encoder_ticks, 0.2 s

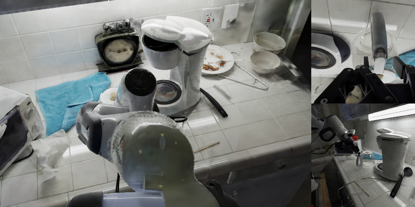R joints 1 -31 -20 -164 1 164 -22, 446 -109 163, 52 2 -85, -7 100 -2, 48. Camera -209 3 908, 65 -21 -73, -31 -95 0
2065,1693,1824,187,2056,3911,1794,48

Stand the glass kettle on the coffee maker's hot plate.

2093,1699,1793,180,2071,3927,1765,49
